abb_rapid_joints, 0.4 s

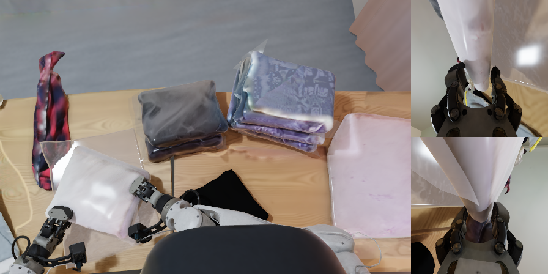R joints -54 -79 8 -88 -137 -24 27, 335 197 71, 50 68 -54, 32 44 84, 55. L joints 98 -3 -29 -100 119 45 -10, 263 413 72, 81 -32 -49, -46 18 -87, 53. Camera 180 10 1051, 30 -1 -95, -4 -100 0
T_ROB_R: MoveAbsJ [-53.5,-79.5,7.5,-87.9,-136.8,-24.1,27.3], vmax, fine, tool0;
T_ROB_R: g_MoveTo 55.1;
T_ROB_L: MoveAbsJ [98.2,-3.4,-29.1,-100.2,119.4,44.6,-9.8], vmax, fine, tool0;
T_ROB_L: g_MoveTo 52.5;

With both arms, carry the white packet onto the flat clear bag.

T_ROB_R: MoveAbsJ [-54.2,-81.0,6.2,-83.0,-138.2,-20.4,25.5], vmax, fine, tool0;
T_ROB_R: g_MoveTo 18.1;
T_ROB_L: MoveAbsJ [97.5,-8.4,-29.3,-94.6,120.5,43.9,-7.7], vmax, fine, tool0;
T_ROB_L: g_MoveTo 16.1;
